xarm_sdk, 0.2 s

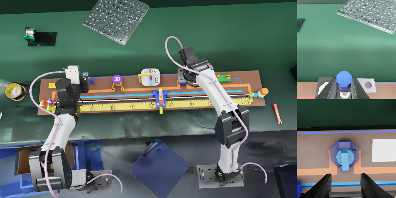R 454 -175 112, 25 -2 -97, -2 -100 1, 32. L 469 326 169, 88 -2 -48, -2 -100 0, 13. Camera 81 24 1084, 27 -1 -96, -5 -100 0
right.set_servo_cartesian([454.5, -175.3, 112.2, 179.3, -14.3, -1.0])
right.set_gripper_position(301)
left.set_servo_cartesian([469.5, 325.8, 169.3, -179.9, -61.2, -1.2])
left.set_gripper_position(126)

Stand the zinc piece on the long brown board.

right.set_servo_cartesian([454.5, -175.3, 112.3, 179.3, -14.3, -1.0])
right.set_gripper_position(306)
left.set_servo_cartesian([468.5, 326.0, 163.8, -180.6, -60.9, -0.2])
left.set_gripper_position(0)
